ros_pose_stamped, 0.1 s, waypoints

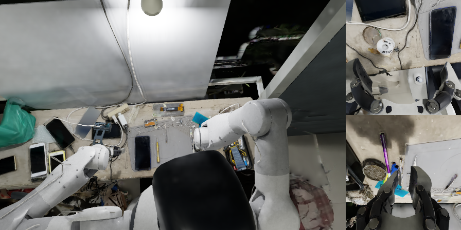R 295 -108 74, 0 2 -100, -2 100 2, 19. L 314 298 152, 34 -5 -94, -14 -99 0, 125. Camera 33 38 1364, 32 -2 -95, -8 -100 -1
right_pose: {position: {x: 0.2949, y: -0.1081, z: 0.0738}, orientation: {x: 0.011, y: -1.000, z: -0.008, w: 0.002}}
right_gripper: {position: 0.0186}
left_pose: {position: {x: 0.3141, y: 0.2985, z: 0.1515}, orientation: {x: 0.982, y: -0.069, z: 0.173, w: 0.013}}
left_gripper: {position: 0.1255}

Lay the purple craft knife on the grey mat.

right_pose: {position: {x: 0.2938, y: -0.1265, z: 0.0729}, orientation: {x: 0.010, y: -1.000, z: -0.009, w: 0.001}}
right_gripper: {position: 0.0202}
left_pose: {position: {x: 0.3142, y: 0.2986, z: 0.1515}, orientation: {x: 0.982, y: -0.069, z: 0.173, w: 0.014}}
left_gripper: {position: 0.1259}
